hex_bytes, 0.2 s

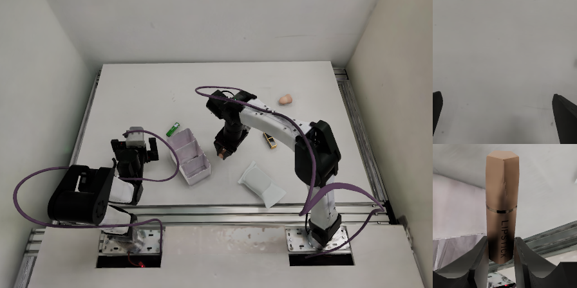R 15 824 441, -7 100 5, 79 8 -61, 20. L -294 860 501, -12 23 97, 99 10 10, 90. Camera 939, -1 86 50, 100 1 0

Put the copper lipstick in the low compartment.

6BA7307568006D790AFFF80080080080080080001A
